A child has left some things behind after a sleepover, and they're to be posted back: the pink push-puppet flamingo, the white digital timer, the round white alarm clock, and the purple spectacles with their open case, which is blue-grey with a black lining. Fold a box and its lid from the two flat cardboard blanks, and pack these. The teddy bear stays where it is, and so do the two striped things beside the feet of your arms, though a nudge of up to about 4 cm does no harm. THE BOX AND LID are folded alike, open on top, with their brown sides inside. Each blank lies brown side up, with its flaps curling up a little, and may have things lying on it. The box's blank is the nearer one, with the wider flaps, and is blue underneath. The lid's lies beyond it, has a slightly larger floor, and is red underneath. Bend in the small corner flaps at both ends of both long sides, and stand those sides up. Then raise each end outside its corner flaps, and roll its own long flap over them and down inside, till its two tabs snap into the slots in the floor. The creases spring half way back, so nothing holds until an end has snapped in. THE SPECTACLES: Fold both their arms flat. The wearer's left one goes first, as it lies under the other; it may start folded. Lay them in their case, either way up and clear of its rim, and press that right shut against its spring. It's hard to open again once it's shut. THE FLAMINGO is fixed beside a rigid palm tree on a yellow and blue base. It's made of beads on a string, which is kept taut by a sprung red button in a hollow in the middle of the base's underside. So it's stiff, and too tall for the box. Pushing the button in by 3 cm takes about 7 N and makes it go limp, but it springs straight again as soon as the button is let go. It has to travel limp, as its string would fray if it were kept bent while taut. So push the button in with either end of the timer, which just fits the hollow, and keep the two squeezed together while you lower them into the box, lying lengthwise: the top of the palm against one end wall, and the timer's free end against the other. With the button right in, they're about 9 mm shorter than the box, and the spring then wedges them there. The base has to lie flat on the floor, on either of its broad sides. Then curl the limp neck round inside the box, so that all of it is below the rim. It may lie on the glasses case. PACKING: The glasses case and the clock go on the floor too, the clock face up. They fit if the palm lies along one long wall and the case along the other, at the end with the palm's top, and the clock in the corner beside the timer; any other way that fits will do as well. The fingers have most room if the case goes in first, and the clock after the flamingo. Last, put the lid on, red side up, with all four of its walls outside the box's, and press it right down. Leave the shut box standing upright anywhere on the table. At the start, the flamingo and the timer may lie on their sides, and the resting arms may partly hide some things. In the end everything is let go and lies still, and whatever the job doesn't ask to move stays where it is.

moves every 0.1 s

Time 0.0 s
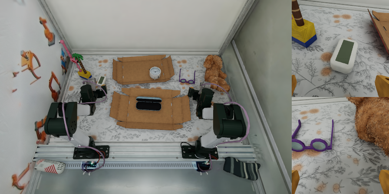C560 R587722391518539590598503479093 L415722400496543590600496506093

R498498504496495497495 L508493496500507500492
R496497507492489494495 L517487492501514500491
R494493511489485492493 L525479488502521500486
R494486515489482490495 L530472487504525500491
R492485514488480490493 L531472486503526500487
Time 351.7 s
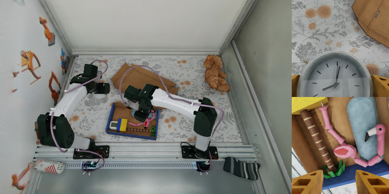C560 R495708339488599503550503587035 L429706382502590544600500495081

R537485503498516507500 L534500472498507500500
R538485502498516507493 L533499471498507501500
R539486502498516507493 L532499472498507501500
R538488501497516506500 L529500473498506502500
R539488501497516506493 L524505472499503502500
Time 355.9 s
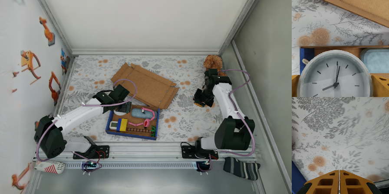C560 R572708354488599511585516449000 L460713358508591542598500482081

R498502496499502503500
R498502496499502503500
R498502497500502503500
R498502497500502503500
R498502496
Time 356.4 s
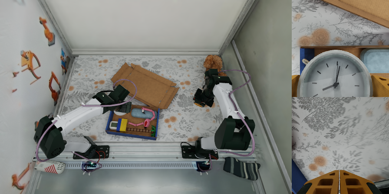C560 R572708354487599512584517449000 L460713358508590542598500481081

R498502496
R499502496
R499501496
R499502496
R499502496
R499501496
R499502496
R499502496
R498501496
R498502496
R498502496
R498501496 L500509500
R498502496 L500518500
R498502496 L500521502
R498502496 L501518504
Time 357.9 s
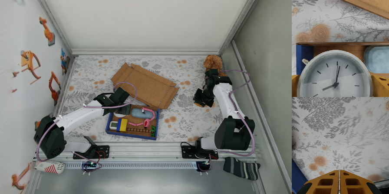C560 R572708354487598511584517448000 L459718357507591541598501481081

R498502496 L503515507
R498502496 L503518506
R499500497 L502520505
R500498499 L501521504
R500498499 L501515504
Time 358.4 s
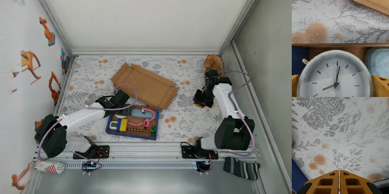C560 R571709353486598510583517448000 L459723357508590543598500481081

R500498500 L501514503
R500498500 L501513503
R500498499 L500516502
R500498500 L499516502
R500498500 L499517501
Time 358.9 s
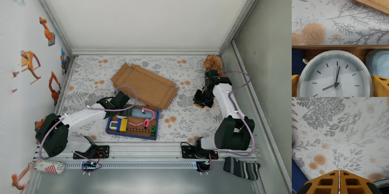C560 R571709353486598510583518448000 L460725358509589544598499481081

R500498500 L498518500498500502500
R500498500 L498515500498500502500
R500498500 L498513500497500502500
R500498499 L497512499497500503500
R500498500 L496512499496500503500
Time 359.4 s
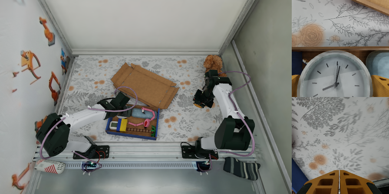C560 R571709353486598510583518447000 L461727358510589545598498481081

R500498500 L496512498496500503500
R500498500 L496512498496500503500
R500498500 L497512498496500503500
R500498500 L497512498496500504500
R500498500 L496512498496500503500
R500498500 L496512499496500503500
L496512498496500503500
L497512498496500503500
L497512498496500503500
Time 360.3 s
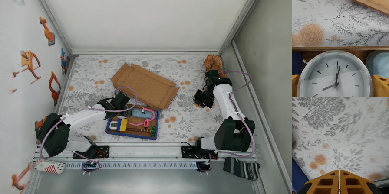C560 R571709353486598511583518447000 L461727358510589545598498481081

L497512498496500503500
L496512498496500503500
L496512498496500503500
L496512498496500503500
L497512498496500503500
L497512498496500503500
L497512498496500503500
L497512498496500503500
L498512498496500503500
L498511497496500505500
L499511497496500508500
L499510497496500510500
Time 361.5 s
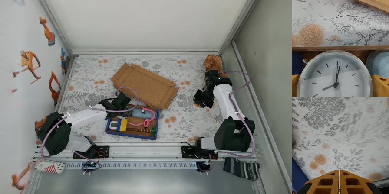C560 R571709353486598511583518447000 L461728359508589546598501481081

L498508497497499511500
L496505497497498511500
L496504497497498511500
L496504497497499512500
L496504497497499513500
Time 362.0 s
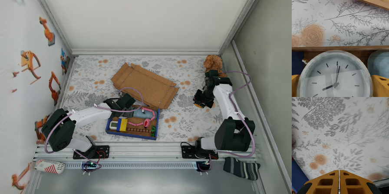C560 R571709353486598511583518447000 L462727358500588547598510481081

L496505497497499510500
L495506497497499508500
L495507497497499506500
L495507497496499506500
L495507497496500505500
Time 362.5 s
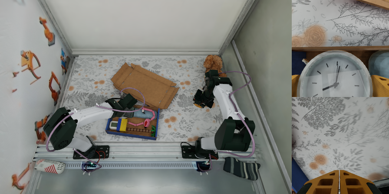C560 R571709353486598511583518447000 L462727359496588547597514482081

L495507497496500505500
L496507497496500505500
L495507497496500505500
L495507497496500505500
L495507497496500505500
L495507497496500505500
L496507497496500505500
L496507497497500505500
L496506497497500505500
L495507497497500505500
L494505497497500505500
L493503497497500505500
L492501497497500505500
L491500498497500505500
L492501498497500504500
L493503498497500504500
L494505498497500504500
L494506498497500504500
L493506497497500504500
L493506497497500504500
L493507497497500504500
L493507497497500504500
L493507497497500504500
L493506497497500504500
L493507497497500504500
L493507497497500504500
L493506497497500504500
L493506497497500504500
L493502497497500504500
L493498496497500504500
L494493496497500504500
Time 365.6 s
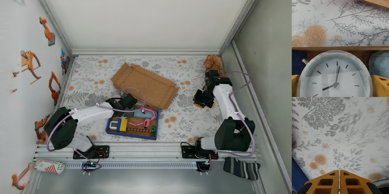C560 R571709353486598511583518447000 L462727358496588547597515482081

L495488497497500504500
L494489498498500503500
L494491500
L495497500
L496500500
L496501500
L496504499
L496507500
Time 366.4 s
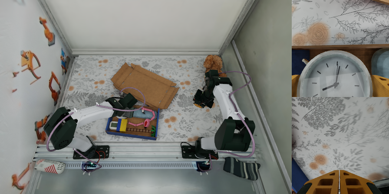C560 R571709353486598511583518447000 L461727358494589545597516482081

L496508500
L497506500
L497504500
L497503500
L497503500
L497503500
L497503500
L497503500
L497503500
L498502500499500501490
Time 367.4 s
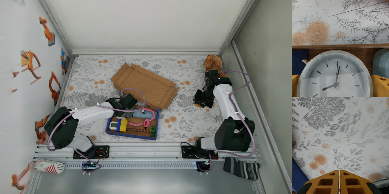C560 R571709353486598511583518447000 L460728358493589545597517482081

L499501499
L500501499
L501500499
L502500499500500500514
L502499499500500500508
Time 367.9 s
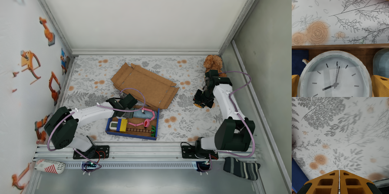C560 R571709353486598511583518447000 L460728358493589545597517482087

L502488496500500500505
L502477493
L502466491
L502457490
L500464492
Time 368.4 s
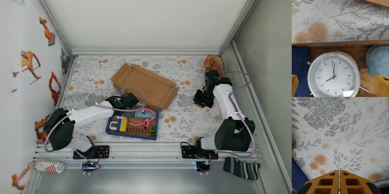C560 R571709353486598511583518447000 L462721356494589545597516481089

L497477494
L494488495
L496490496
L498489498
L499489499
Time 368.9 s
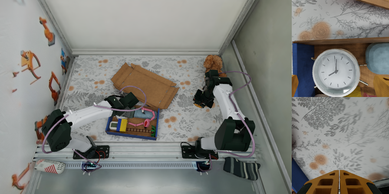C560 R571709353486598511583518447000 L461719355493589544597517481089

L499489499
L500489499
L500489499
L499489500
L500489499
L500489499
L500489499
L500489499
L500489500
L500489500
L501491501
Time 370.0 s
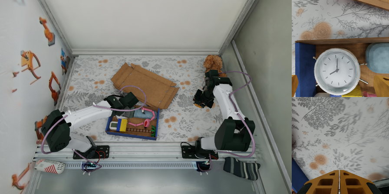C560 R571709353486598511583518447000 L461718355493589545597517482089

L500494500
L501494500
L501494500
L501494500
L501494501
L501494501
L501495501
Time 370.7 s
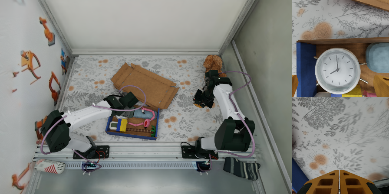C560 R571709353486598511583518447000 L461717354493589545597517482089

L501496501
L501496501
L501497500
L500497500
L501498500
L498480517500499500486
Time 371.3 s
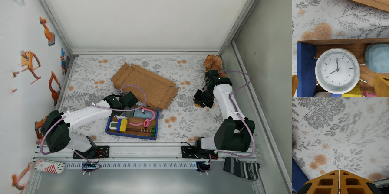C560 R571709353486598511583518447000 L461716355493589545597517482086

L496463534500499500486
L498470535501507501491
L498494524498517505500
L500518509495526509500
L506521509495530508500
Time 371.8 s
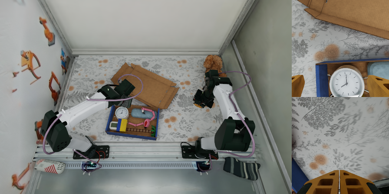C560 R571709353486598511583518447000 L460706365496587549595519474074

L508521511497531506500
L511519513498532504500
L512518514499532504494
L513517514499533503494
L513517515499533503495
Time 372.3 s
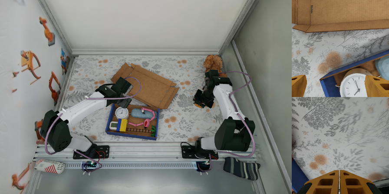C560 R571709353486598511583518447000 L461709369505587548579526445068

L513518514499533502500
L514520514499533503500
L514521513499534503500
L515521513499534502495
L514520513499534502495
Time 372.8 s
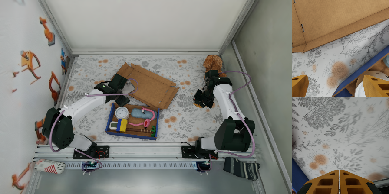C560 R571709353486598511583518447000 L462712375514588545555531422063

L515519513499534502500
L515517513499534501500
L516514514500534500500
L517509517502534499500
L518507518502534498494
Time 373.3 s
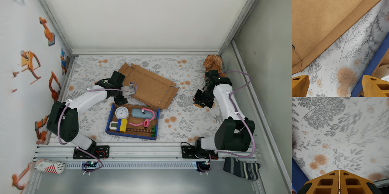C560 R571709353486598511583518447000 L463717378522591536524531408061

L517507517502534499494
L516509516501533499495
L514510513501533499500
L513512511499533499500
L512514509498534500500
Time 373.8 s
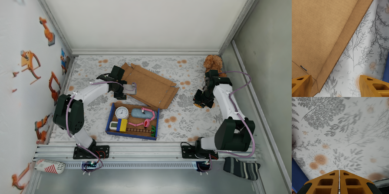C560 R571709353486598511583518447000 L466718385529591530491534406055

L511514507497532500495
L510514503497529499495
L509513500496526499500
L508513500496524499500
L508514501496523498500
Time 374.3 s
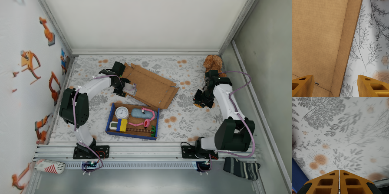C560 R571709353486598511583518447000 L468720389532592523463534414051

L507515501495523498500
L506514498495518497500
L505512496495513497500
L505511493494508496500
L505510494494506495500
